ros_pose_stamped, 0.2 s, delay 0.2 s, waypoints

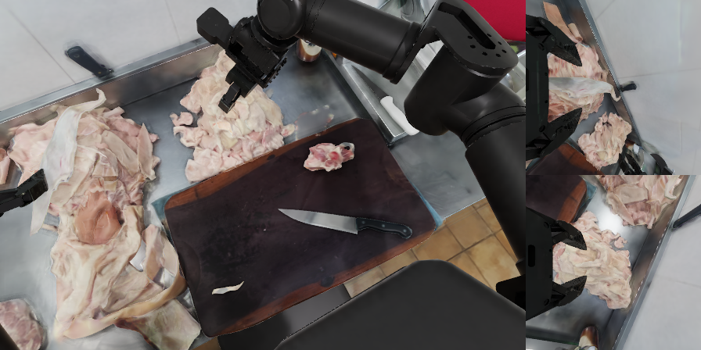R 614 -90 146, 33 12 -94, 44 -90 4, 66. L 601 378 216, 68 -42 -60, -54 -84 -2, 95. Camera 173 46 807, 32 -15 -94, -42 -91 0
right_pose: {position: {x: 0.6139, y: -0.0901, z: 0.1463}, orientation: {x: -0.957, y: -0.228, z: -0.175, w: 0.019}}
right_gripper: {position: 0.0655}
left_pose: {position: {x: 0.6014, y: 0.3780, z: 0.2160}, orientation: {x: 0.856, y: -0.253, z: 0.434, w: 0.118}}
left_gripper: {position: 0.0946}

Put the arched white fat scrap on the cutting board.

right_pose: {position: {x: 0.6163, y: -0.0878, z: 0.1410}, orientation: {x: -0.956, y: -0.234, z: -0.174, w: 0.018}}
right_gripper: {position: 0.0464}
left_pose: {position: {x: 0.6014, y: 0.3782, z: 0.2167}, orientation: {x: 0.859, y: -0.253, z: 0.429, w: 0.114}}
